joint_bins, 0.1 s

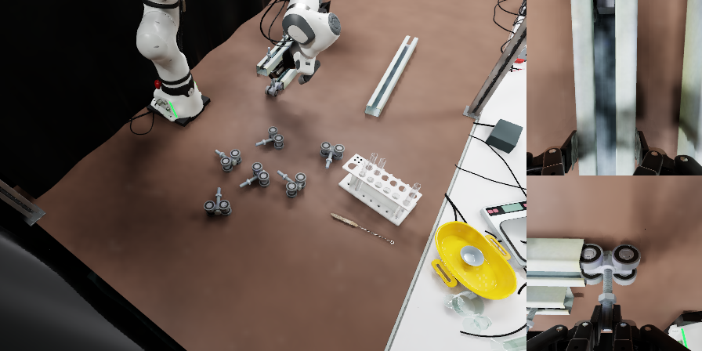R joints 32 17 0 -130 21 108 16, 258 -262 92, -67 -3 -75, 5 -100 0, 12. L joints -26 15 -26 -148 22 161 18, 249 170 28, 0 1 -100, -100 -1 0, 57. Camera 843 -1145 870, -36 46 -81, 84 54 -7

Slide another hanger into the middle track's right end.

129 129 129 130 129 128 130 0 128 128 128 128 128 128 128 95
